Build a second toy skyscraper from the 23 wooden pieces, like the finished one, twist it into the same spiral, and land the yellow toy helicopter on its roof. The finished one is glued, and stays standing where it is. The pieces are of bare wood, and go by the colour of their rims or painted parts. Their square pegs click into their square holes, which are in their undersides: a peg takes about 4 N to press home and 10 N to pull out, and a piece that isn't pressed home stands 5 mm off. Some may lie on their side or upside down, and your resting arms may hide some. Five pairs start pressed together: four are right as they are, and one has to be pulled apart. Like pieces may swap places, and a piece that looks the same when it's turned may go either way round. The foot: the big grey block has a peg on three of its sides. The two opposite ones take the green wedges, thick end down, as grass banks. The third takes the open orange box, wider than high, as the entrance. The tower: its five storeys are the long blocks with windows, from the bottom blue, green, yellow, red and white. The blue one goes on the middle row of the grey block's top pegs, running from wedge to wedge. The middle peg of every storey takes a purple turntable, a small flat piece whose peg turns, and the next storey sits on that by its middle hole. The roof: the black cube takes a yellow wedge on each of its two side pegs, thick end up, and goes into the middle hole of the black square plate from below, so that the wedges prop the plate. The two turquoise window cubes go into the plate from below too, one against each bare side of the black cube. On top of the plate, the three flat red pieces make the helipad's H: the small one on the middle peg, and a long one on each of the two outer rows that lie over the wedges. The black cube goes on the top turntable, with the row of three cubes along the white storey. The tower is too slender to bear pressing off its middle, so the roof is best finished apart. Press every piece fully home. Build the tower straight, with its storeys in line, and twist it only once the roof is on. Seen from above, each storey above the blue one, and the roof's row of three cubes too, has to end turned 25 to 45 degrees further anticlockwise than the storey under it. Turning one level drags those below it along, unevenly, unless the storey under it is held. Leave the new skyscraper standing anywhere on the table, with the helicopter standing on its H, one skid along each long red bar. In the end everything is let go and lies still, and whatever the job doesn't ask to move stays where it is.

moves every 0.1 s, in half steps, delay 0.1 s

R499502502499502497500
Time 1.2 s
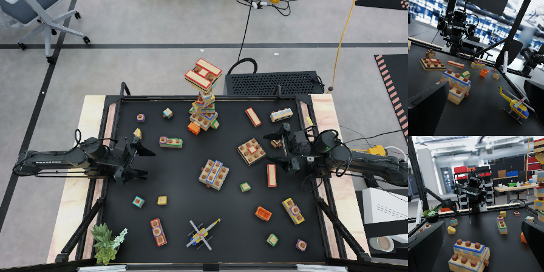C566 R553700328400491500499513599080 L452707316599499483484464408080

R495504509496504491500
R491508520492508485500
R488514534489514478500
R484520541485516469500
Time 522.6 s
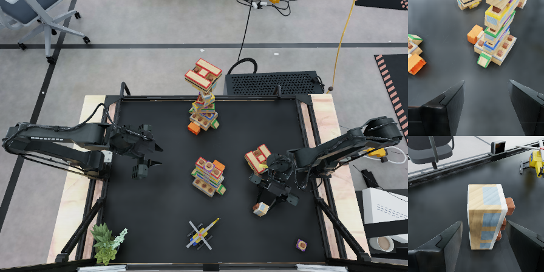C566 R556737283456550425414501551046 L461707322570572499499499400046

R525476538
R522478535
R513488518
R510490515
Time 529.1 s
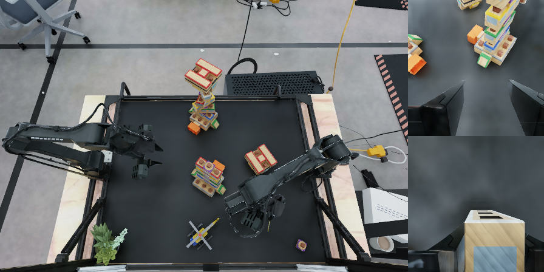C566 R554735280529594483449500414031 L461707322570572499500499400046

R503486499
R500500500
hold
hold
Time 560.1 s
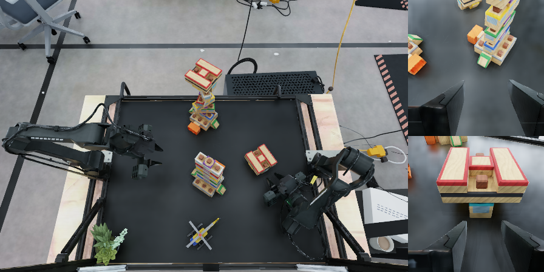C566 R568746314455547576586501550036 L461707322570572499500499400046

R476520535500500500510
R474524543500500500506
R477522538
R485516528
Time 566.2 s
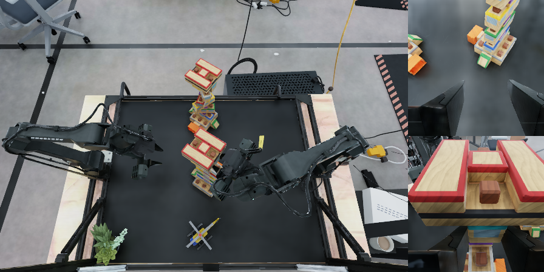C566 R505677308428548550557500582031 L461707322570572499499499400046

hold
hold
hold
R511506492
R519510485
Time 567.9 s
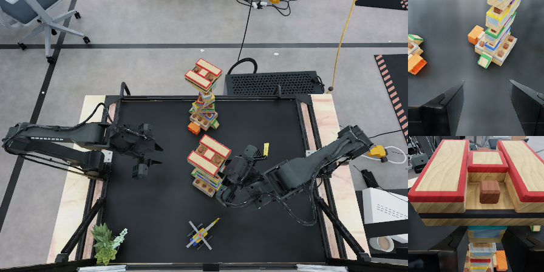C566 R509682305428548550556500583031 L461707322570572499500499400046

hold
hold
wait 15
R502504501
R499508502
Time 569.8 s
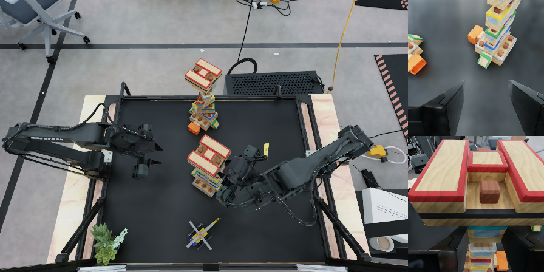C566 R509682306427548550557500582031 L461707322570572499500499400046

R498512499
R498516499
R498516499
R500514500
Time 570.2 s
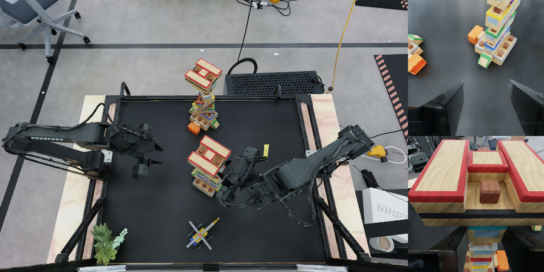C566 R509683305427547550557501582031 L461707322570572499500499400046

R500512500
R500510500
R498512499
R498508499
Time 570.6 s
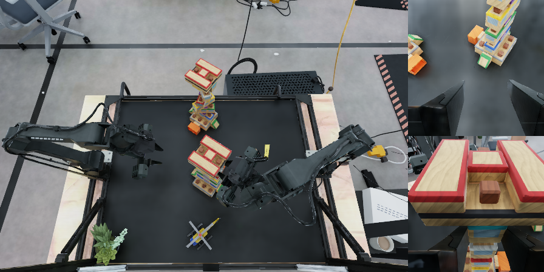C566 R509684306427546550557501582031 L461707322570572499500499400046

R499508497
R498506499
R500498500
R500498500
R498498499
hold
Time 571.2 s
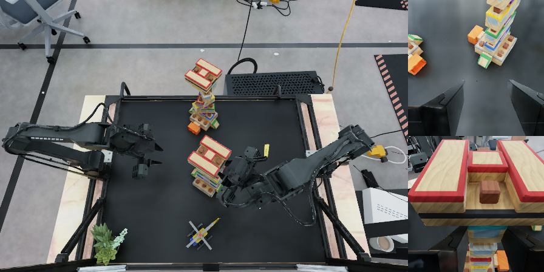C566 R509683305427547550557500582031 L461707322570572499500499400046

hold
hold
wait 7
L510494499499506493500
L522488498498512487500
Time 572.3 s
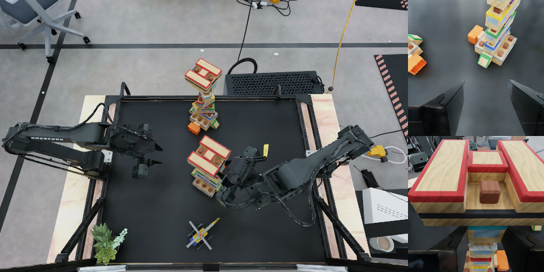C566 R509683305427548550557500582031 L461707322571571499499499400046

L527486496497516485500
L523488496496514486500
L523490496495512488500
L527488496496514486500
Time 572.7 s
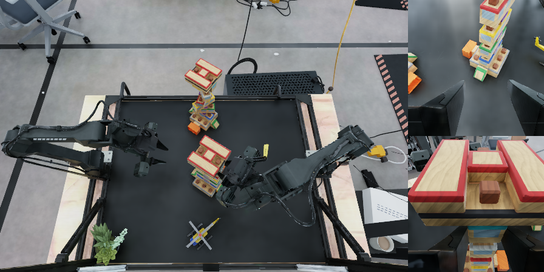C566 R509683305427548550557500582031 L466704322577563489489497401046

L527486496494516485500
L523490496495514488500
L523488495496514486500
L527488496496514486500
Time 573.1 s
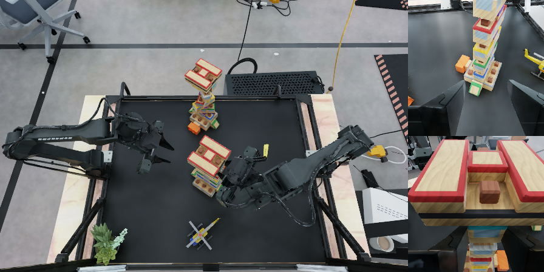C566 R509683305427548550557500582031 L472702321581555480479495402046

L528486499495514484500
L524486497496514486500
L523486495496514486500
L525484496496514486500
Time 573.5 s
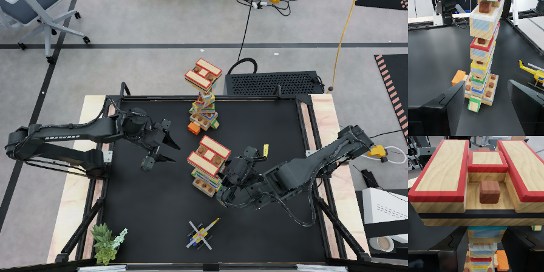C566 R509683305427548550557500582031 L478699320584545469468494405046

L525484496497516485500
L524488497496514486500
L522490498495512488500
L519488499497510489500
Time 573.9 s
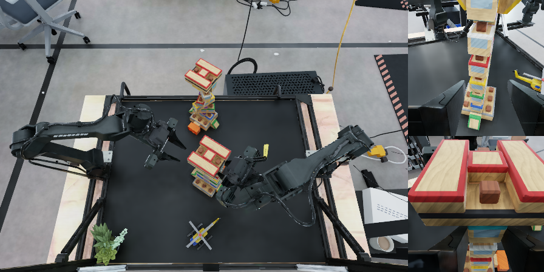C566 R509683305427548550557500582031 L482696320584537461460495409046

L517490498497510489500
L515490497496510491500
L515494497498508492500
L513494498498508495500
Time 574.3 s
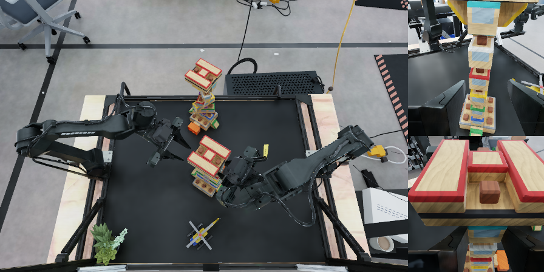C566 R509683305427547550557500582031 L485695320584530455454496411046

L510496499498506495500
L508496498497506496500
L508496498497504496500
L508496498498506495500
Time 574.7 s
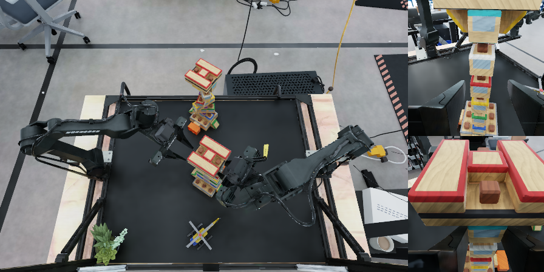C566 R509683305427547550557500582031 L487694319583527451450497413046

L507494499498506495500
L509494500498506495500
L510494499498504495500
L510496499497504496500
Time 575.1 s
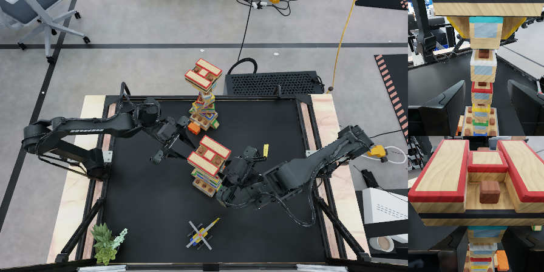C566 R509683305427547550557500582031 L489692320582523448447498415046

L508496498497506496500
L508496498497506496500
L507496499498504495500
L508494498498506495500
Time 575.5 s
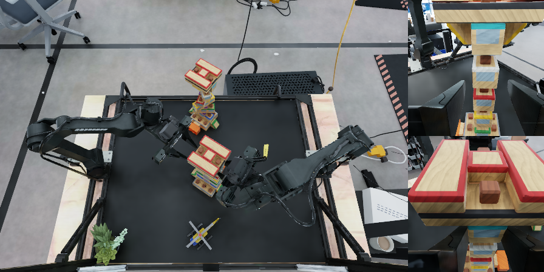C566 R509683305427547550557500582031 L491692319581519445444499417046

L505498498
hold
hold
hold
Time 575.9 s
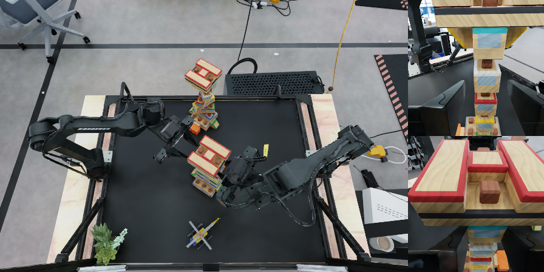C566 R509683305427547550557500582031 L491691319581518444443499418046

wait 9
L508502493
L516504488
L518504485
L516500488
L514502487
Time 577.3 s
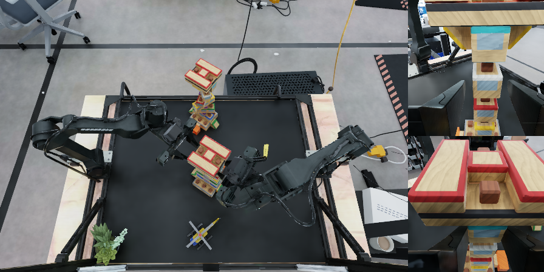C566 R509683305427547550557500582031 L494692317580518443443499418046

L512504491
L510502494
L509500491
L511500492
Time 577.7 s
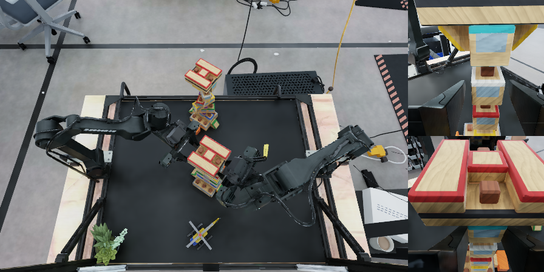C566 R509683305427547550557500582031 L497693315580518443443499418046

L510502494
L509498496
L508502493
L507500495
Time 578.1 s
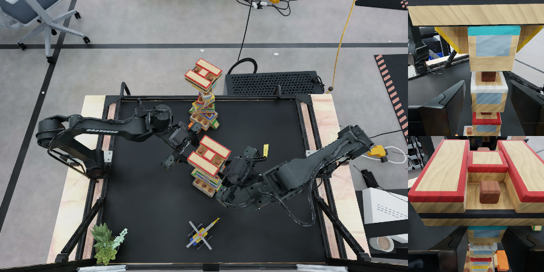C566 R509683305427547550557500582031 L498693314580518443443499418046

L507504495
L508500493
L508500493
L508500493
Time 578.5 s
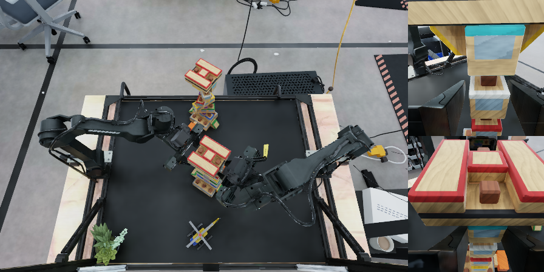C566 R509683305427547550557500582031 L500693312580518443443499418046

L508500493
L506502497
L504500497
L504500497
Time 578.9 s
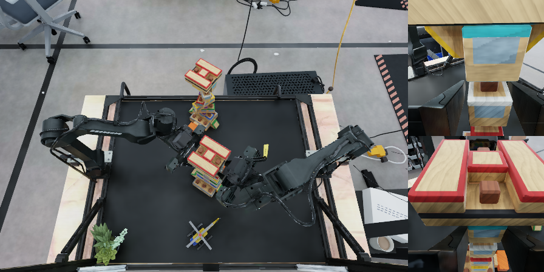C566 R509683305427547550557500582031 L501694312580518443443499418046

L504500497501500498460
L502498501501498498460
L501502498500500500467
L499502497500500500470
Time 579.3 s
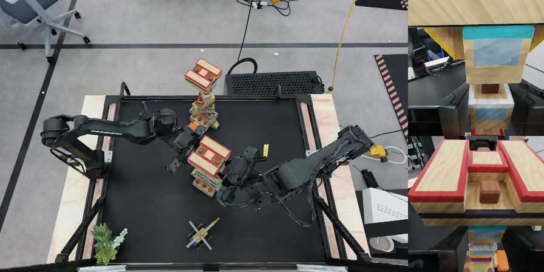C566 R509683305427547550557500582031 L502694311581518444443499418031

L498498499501500498470
L500500500500500500470
hold
hold
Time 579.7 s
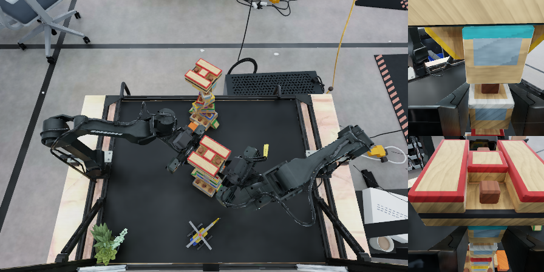C566 R509683305427547550557500582031 L502694311581518444443499418031

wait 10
R501500503500494500490
R503500504500490500490
R503498506500484500490
R503500504500480500490
R503500506500474500490
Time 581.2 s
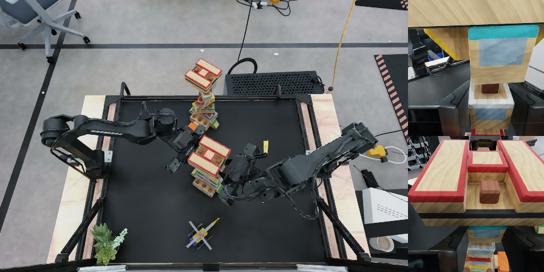C566 R510683306423548542548501588031 L502694312581518444443499418031

R504500509502468501490
R503502511502466501490
R502500508502466501490
R502498508500468500490
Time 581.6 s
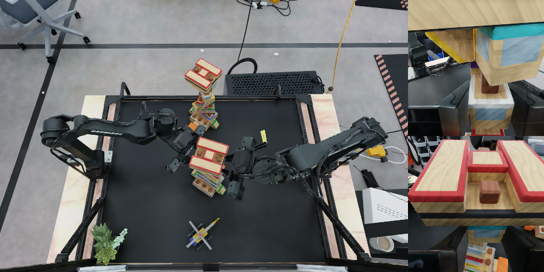C566 R510683308415547523527501596031 L502694312581518444443499418031

R501500510503470499490
R501502507500480500490
R499502506500478500490
R500502509502476501490
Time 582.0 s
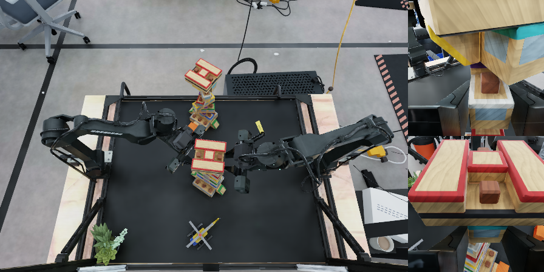C566 R511683309412548508510502599031 L502694312581518444443499418031

R501500507502478501490
R500500504501490498490
hold
hold
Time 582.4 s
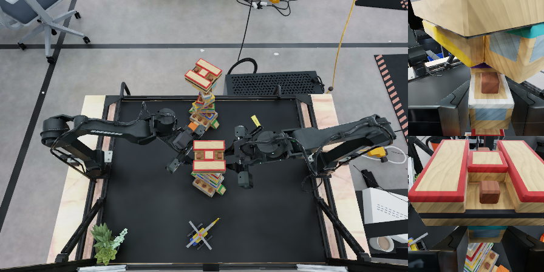C566 R511683310412548499499501600031 L502694311581518444443499418031

hold
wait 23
R502500501499502502515
R500498500499500502515
R500502500500500500514
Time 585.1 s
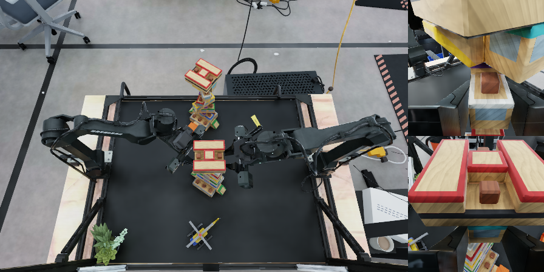C566 R510684310412548500501501600043 L502694311581518444443499418031

R501496498
R502496496
hold
R502496496
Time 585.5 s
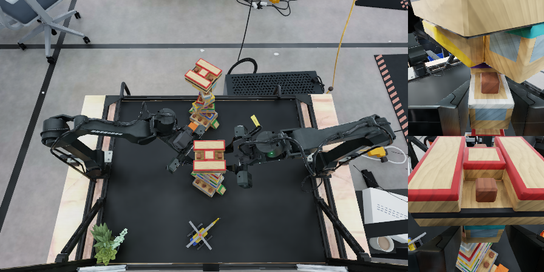C566 R510684310412548500501501600045 L502694312581518444443500418031

R511488497
R523486496
R534480496
R536478497
R522502489501512507500
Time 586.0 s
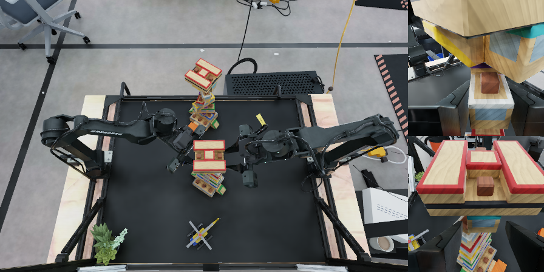C566 R516681310412548500500500600045 L502694311581518444443500418031

R508528481504526514500
R501542478507534517500
R502540480506536519500
R502540480504534518500
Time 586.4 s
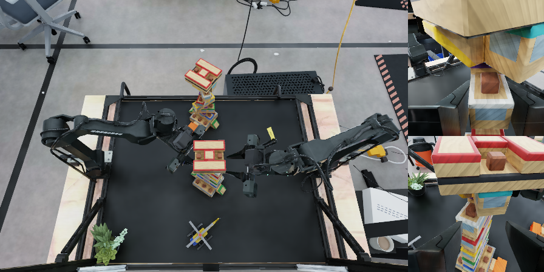C566 R517688306410539520521497598045 L502694311581518444443500418031

R503538479504534518500
R502534480504532518500
R502528483503526515500
R500524487502520513500
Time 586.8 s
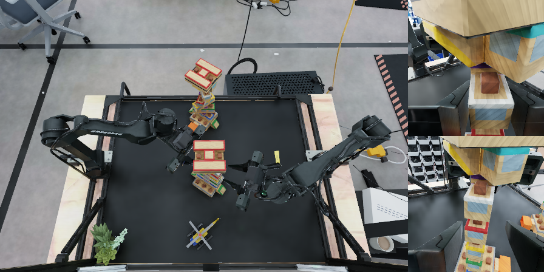C566 R517696303413527541542497591045 L502694311581518444443500418031

R499512493501512507500
R501510494502510505500
R500508491501510507500
R501510489501510507500
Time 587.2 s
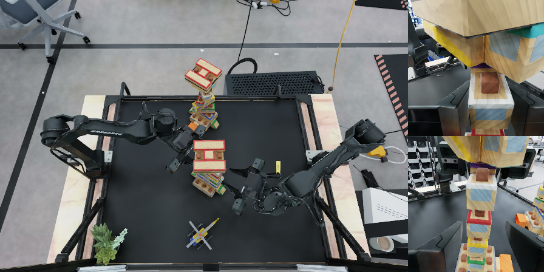C566 R517699301416522549550498587045 L502694312581518444443500418031

R501506494500508504500
R501506494500506504500
R501504494500506504500
R501506494500506504500
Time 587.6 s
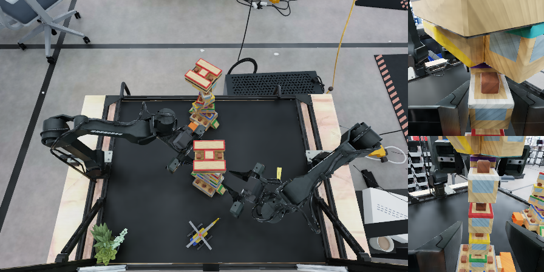C566 R517701301418519554555498584045 L502694312581518444443500418031

R499502493499506506500
R499502493
R500500496
R501496498
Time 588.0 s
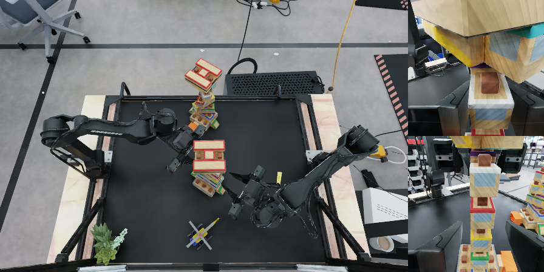C566 R517702300419518556557499582045 L502694312581518444443500418031

R499496497
hold
R500496496
R501496498
R501496498
hold
R499496497
R500496500
R501496498
R501494498
hold
hold
hold
R499496497
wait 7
R478506515
R459508530
R460510531
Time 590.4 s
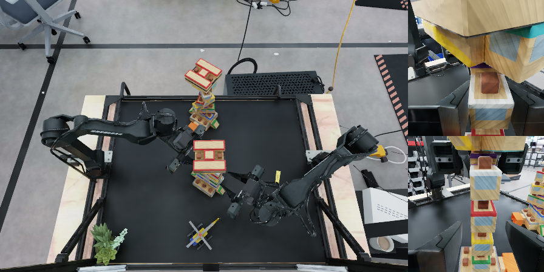C566 R513702303419518556557500582045 L502694312581518444443499418031

R469508519
R472508519
R474508518
R481506515
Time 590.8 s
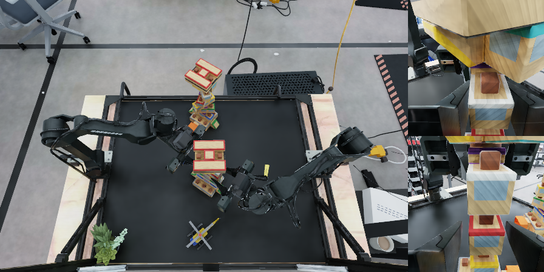C566 R507704307419518556557500582045 L502694312581518444443499418031

R484506512
R491502509
R493502505
R493504505
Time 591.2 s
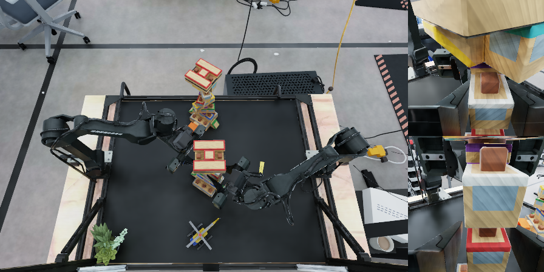C566 R505704309419518556557500582045 L502694312581518444443499418031

R491502504
R491504504
R495502502
R495504502
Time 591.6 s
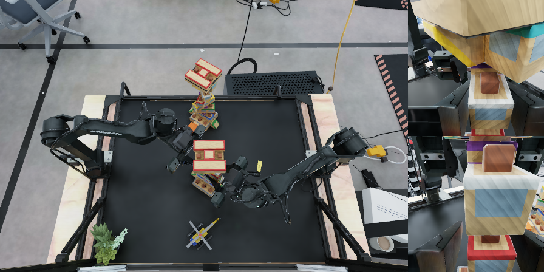C566 R503705309419518556557500582045 L502694312581518444443499418031

R494504503
R496504503500500500460
R498502499500500500460
R500502500501500498468
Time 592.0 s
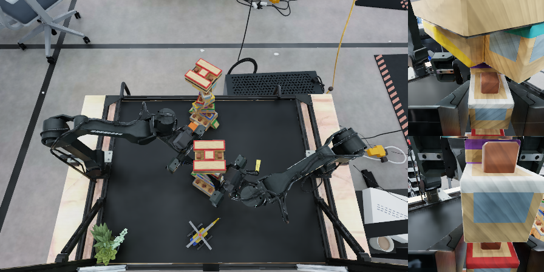C566 R502705310419518556557501582031 L502694311581518444443499418031

R500502500500500500470
R500502500500500500470
R501502498500498500470
hold
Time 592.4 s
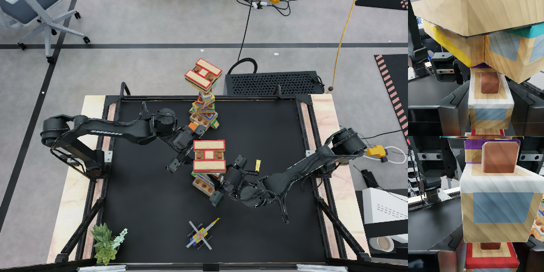C566 R502705310419518556557501582031 L502694311581518444443499418031

hold
R500504500
R500504500
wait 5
R502502496
R500502500
hold
hold
hold
hold
L500500500500494500490
L500500500500488500490
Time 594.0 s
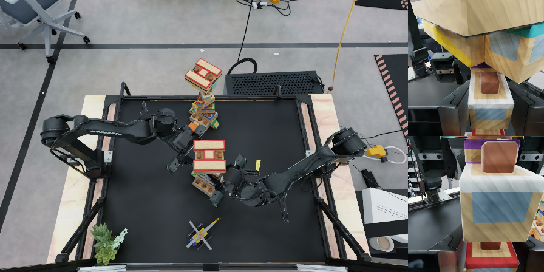C566 R502705310419517556557501582031 L502694311581518445444500417031

L497500496498484499490
L498502499498480499490
L499500497498474499490
L499502497499468502490
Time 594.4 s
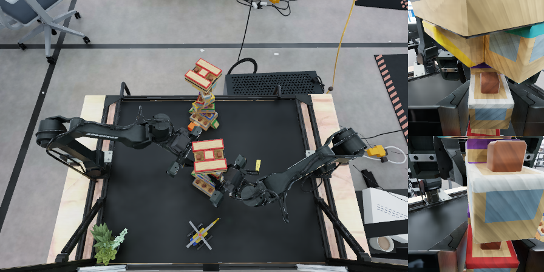C566 R502705310419517556557501582031 L501694311589517457456500410031

L499500497499466502490
L499500497498464499490
L498502495497466501490
L497502496497466501490
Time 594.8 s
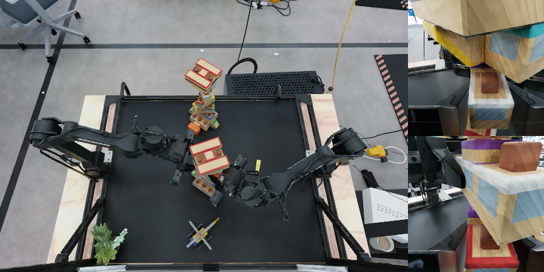C566 R502705310419517556557500582031 L501694311596518480480500402031

L500498496498466499490
L498504495499466502490
L499502497499480502490
L499500497500494500490
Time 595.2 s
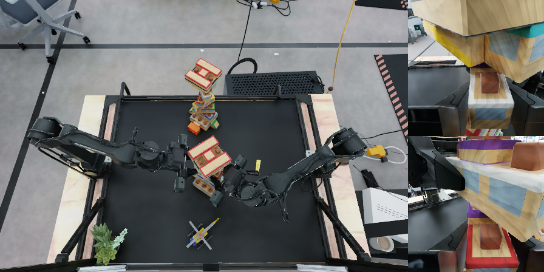C566 R502705310419517556557500582031 L501694310598518501501500400031

hold
L499502497
hold
hold
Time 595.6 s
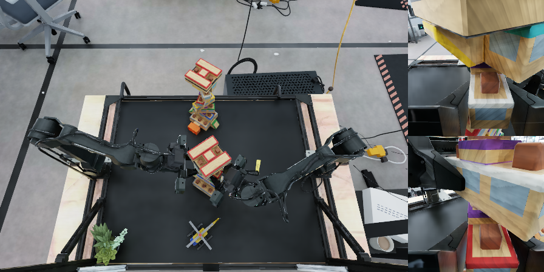C566 R502705310419517556557500582031 L501694310598518500500500400031

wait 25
L500498500500500500515
L501500498500500500515
L500500500500500500513
hold
L501496503
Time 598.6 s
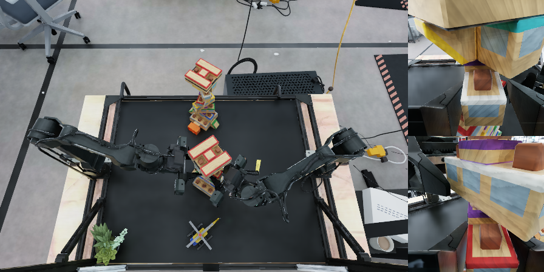C566 R502705310419517556557501582031 L501694309598518499499500400045

L502498505
L501498503
L489496503
L477492504
L480494507
L479494505
